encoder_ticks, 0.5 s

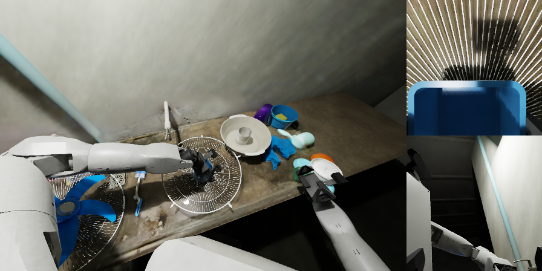R joints 5 -40 16 87 -92 -3 99, 415 -279 249, -3 58 81, 93 32 -19, 89. L joints 54 62 -93 -118 76 42 -21, 437 144 54, 30 -30 -90, -73 -68 -1, 73. Torso joints -128. Base. Head 15 52. Camera 143 73 730, 59 16 -79, 26 -97 0
2102,1594,2226,3042,1005,2015,3180,89,2663,2751,995,702,2915,2522,1811,73,-128,0,0,2048,2217,2643

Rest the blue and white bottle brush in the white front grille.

2102,1594,2226,3042,1005,2015,3180,90,2663,2752,997,694,2920,2526,1810,90,-128,0,0,2048,2217,2643
